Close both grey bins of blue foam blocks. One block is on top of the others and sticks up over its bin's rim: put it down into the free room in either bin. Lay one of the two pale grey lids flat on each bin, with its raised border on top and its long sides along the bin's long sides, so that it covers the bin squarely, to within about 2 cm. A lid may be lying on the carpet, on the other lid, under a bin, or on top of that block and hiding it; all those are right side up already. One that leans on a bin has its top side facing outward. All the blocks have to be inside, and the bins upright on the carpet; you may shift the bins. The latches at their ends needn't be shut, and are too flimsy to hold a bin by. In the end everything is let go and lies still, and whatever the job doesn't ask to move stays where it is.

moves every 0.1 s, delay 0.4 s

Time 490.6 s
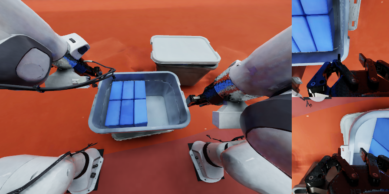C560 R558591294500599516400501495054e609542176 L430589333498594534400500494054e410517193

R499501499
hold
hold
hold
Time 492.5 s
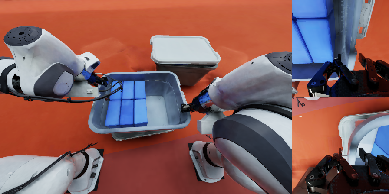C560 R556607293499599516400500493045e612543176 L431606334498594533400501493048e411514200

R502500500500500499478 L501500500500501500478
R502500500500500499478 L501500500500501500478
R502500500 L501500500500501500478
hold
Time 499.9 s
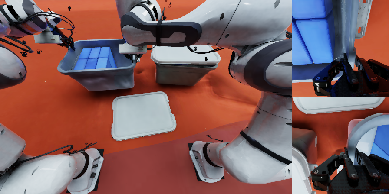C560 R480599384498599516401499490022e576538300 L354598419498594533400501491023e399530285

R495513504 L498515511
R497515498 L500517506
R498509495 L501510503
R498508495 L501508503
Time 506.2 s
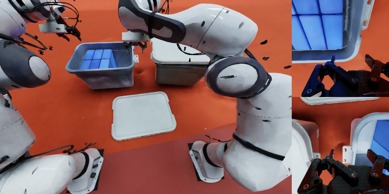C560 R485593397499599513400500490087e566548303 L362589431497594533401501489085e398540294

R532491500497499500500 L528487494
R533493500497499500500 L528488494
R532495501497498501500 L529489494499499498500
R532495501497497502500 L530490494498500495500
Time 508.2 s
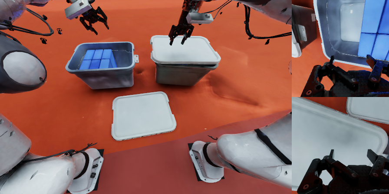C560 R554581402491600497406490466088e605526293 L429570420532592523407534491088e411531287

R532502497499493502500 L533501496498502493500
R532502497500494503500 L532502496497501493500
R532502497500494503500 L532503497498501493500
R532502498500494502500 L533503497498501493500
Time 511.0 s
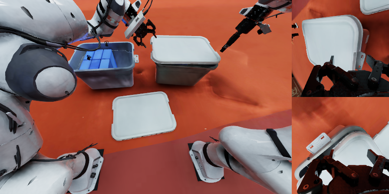C560 R636587400479598494435481426088e631527286 L511580408568573505427569495088e428538291

R506501500 L506502501
R503501500 L503502502
R501500499e497498499 L501502503
Re496497499 L499501503
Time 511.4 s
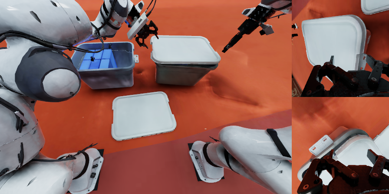C560 R639588400478597495436482426088e632527286 L514581408568573504427568495088e429540292

L499501502
L499501502
L499501502
hold
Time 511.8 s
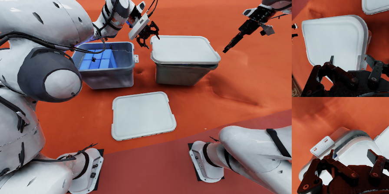C560 R641588400478597494436481426088e632528286 L515581408568573504427568495088e430540292

hold
hold
hold
R497509500 L502508499
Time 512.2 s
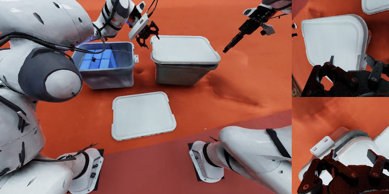C560 R641588400478597494436481425088e631527286 L515581408568573505427568495088e430540292

R494519499 L504516498
R494522500 L505520499
R495517499 L505517500
R495509499 L505511500
R494508499 L506509500
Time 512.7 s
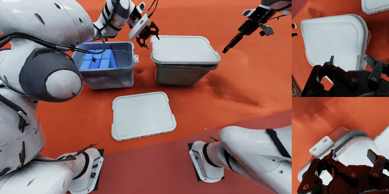C560 R640590400478597494436481425088e631527286 L516583408568573505427568494088e430541292

R493505500 L508505499
R492503500 L509503500
R491501500 L510501500
R490500500 L510500501
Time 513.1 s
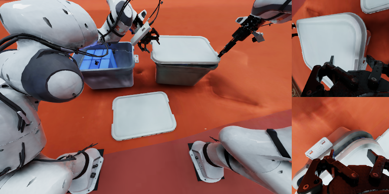C560 R638597400478597494436481425088e631526285 L517590408568574505427568494088e431541293

R492500500 L508500500
R491499501 L510500500
R491497501 L509496499
R490494501 L508493498
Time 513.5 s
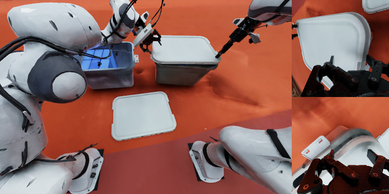C560 R635598399478597494436481425088e630526284 L520591408568574505427568494088e432543293

R488487500 L506487498
R486481500 L504481497
R483473500 L501472496
R482470499 L500468495
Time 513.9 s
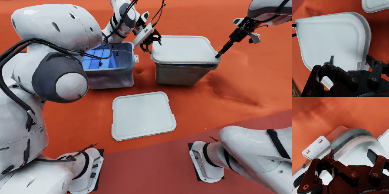C560 R635598399479598495436482426088e630525284 L521591409567574505426567494088e433543294

R485480500 L503478495
R489493500 L507492496
R491502502 L509501498
R491501502 L509498499
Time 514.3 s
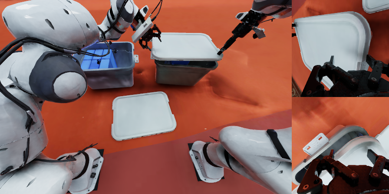C560 R633590399479598495435482426088e629524284 L519583409567574505426567494088e432543293

R491497502 L509495498
R491497502 L508495497
R490498501 L508497497
R490498501 L508497497
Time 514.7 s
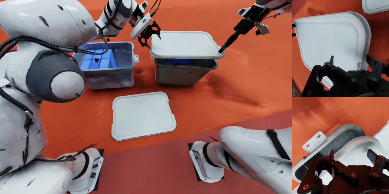C560 R632587399479598494435482426088e628524284 L518581408567574505426567494088e431542293

R490498501 L508497497
R490498501 L508496497
R490498501 L508496497
R490498501 L508496497
R490498501 L508496497
R480493502 L500491498
R470487503 L492485499
R459486502501499501500 L483484497
R456489500 L481487495
R455494499 L480492494
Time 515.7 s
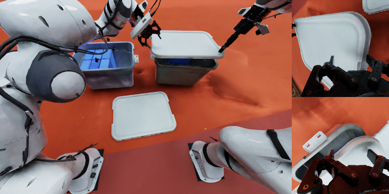C560 R632587399479598494435482426088e627524284 L517580408567574505426567494088e431542293

R454495500 L479492494500501497500
R453495500 L478491493
R453495499 L479492492
R454496500501499502500 L479493492500500497500
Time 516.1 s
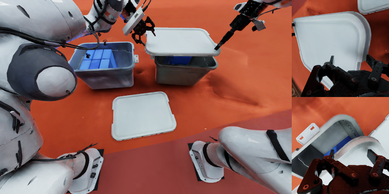C560 R621583399480598495435483426088e624522282 L506577409566575505425566494088e427538291

R454496500 L479494492
R454496500 L479494492500499497500
R454496499501498502500 L479494492
R453497500 L479494492
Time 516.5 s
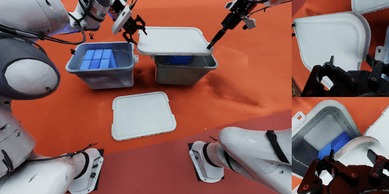C560 R605581398480598495436483425088e619520281 L490575407566575505425566495088e420531287

R453497499 L479494492
R453498499 L479494493
R454498499 L480494492499500497500
R454498500 L480495492
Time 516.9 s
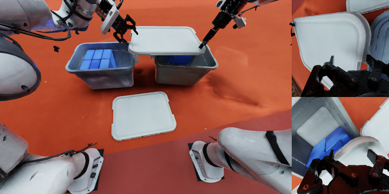C560 R592581398479598496437483424088e616519281 L478574406566575507426566494088e416527283

R454499500501499502500 L480496493500499497500
R454499500e487501504 L479496493
R454500500501498502500e487501505 L480496493
R454500499 L480496493
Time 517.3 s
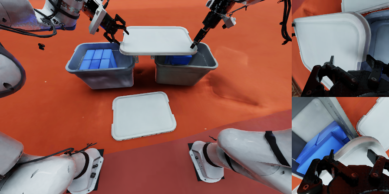C560 R578580397479598495437483424088e612518281 L464574404566575506426566493088e412524280

R454499499 L480497494
R454500499 L480497494
R453500500 L479497494500500497500
R454500500501498502500 L480497493
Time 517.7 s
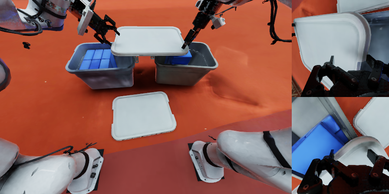C560 R564581396479598496438483423088e609519283 L450574402566575508426566492088e408522277

R454500500 L480498493500499497500
R454501499 L480498494
R453501499 L480498495
R454501499 L480498494499500497500
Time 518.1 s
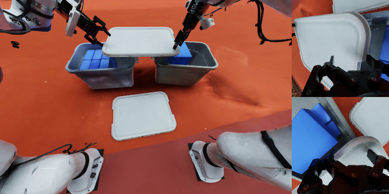C560 R548582395479598496439484423088e605520286 L434575400566575508426566492088e404522275

R454501499501499503500 L481498495499500497500
R454502499501498503500 L480499496500501497500
R454502499 L480500496500501497500
R453502499 L480501496
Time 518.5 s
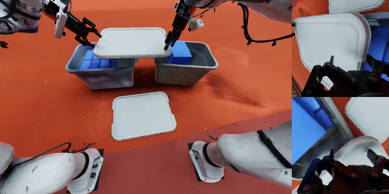C560 R536583395479598496439484422088e602522289 L421577398566575509426566490088e401521274

R454502498 L481500497
R455503498 L481500497500500497500
R454504498 L481501496
R454505498501498502500 L480502496
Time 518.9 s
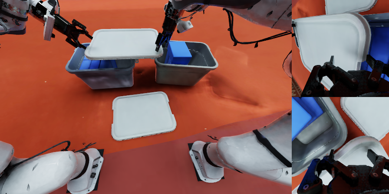C560 R522585394478598496440484421088e598526293 L407579396566575509426566490088e397522275

R454504498e476514509 L481502497
R455504497 L481502498500500497500
R454505497 L481503497
R455507498500499503500 L481504496
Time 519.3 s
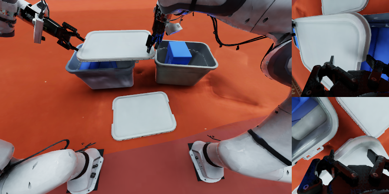C560 R508588394479598496441484421088e592531298 L394581394566575510426567489088e393524276

R456508499501499503500 L482504497
R458508498 L482506498
R459507497 L481506498500500498500
R462508498 L483506498
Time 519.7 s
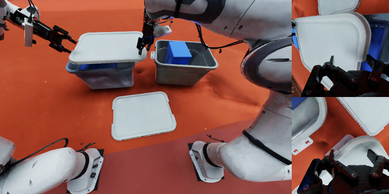C560 R495591393479598496442484420088e583536301 L380585392566575511426567488088e388527278

R468508499500498502500 L488505499
R474506499 L494504499
R481507498 L500506500
R486508497 L504506500
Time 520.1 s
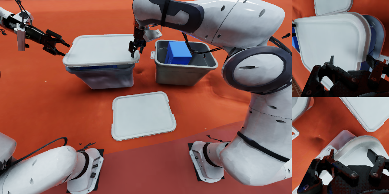C560 R482596392478597496442484420088e575543304 L367589390566575512426567487088e383531280

R488508498 L506506501
R489504498 L507502501
R491502498 L507501501
R492503498 L508502501
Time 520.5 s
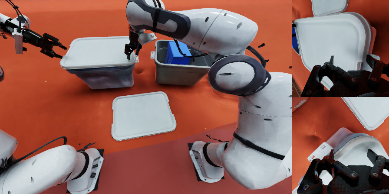C560 R476600392478597496443484419088e569550306 L361593390566574511427567487088e380533282

R492504498 L508503501
R493504498 L508503501
R493503498 L507502501
R493503497 L507502501
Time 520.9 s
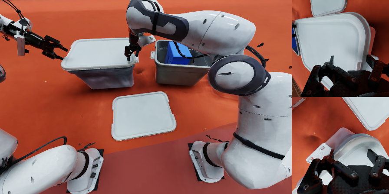C560 R475603393478597496443483419088e570550306 L360596390566574511427567487088e380534282

R493501497 L507500501
R493500497 L507499501
R493499497 L507499501
R493499497 L507499501
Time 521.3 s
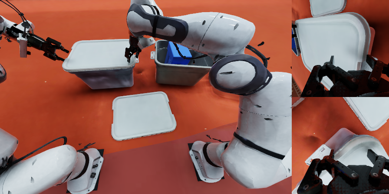C560 R475605393478597496443483419088e571549306 L360598389566574511427567488088e380534282

R493500497 L507499501
R493500497 L507499501
R493499497 L507499501
R493499497 L507499501
R493500497 L507499501
R493500497 L507499501
R493499497 L507499501
R493499497 L507499501
R493500497 L507499501
R502498498500500502500 L498498500
R510496499499500503500 L490496500
R517480500 L485479499
R520465501 L483464498
R516466500499502502500 L503460499499500499500
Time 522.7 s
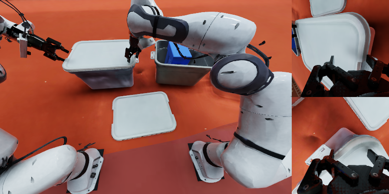C560 R475606393477597496443483419088e572548306 L360598389566574511427567488088e379534282

R516478500498504504500 L519469501
R514493503498503504500 L522483503
R516489503499503505500 L522485502499499500500
R516481502499505505500 L524485499
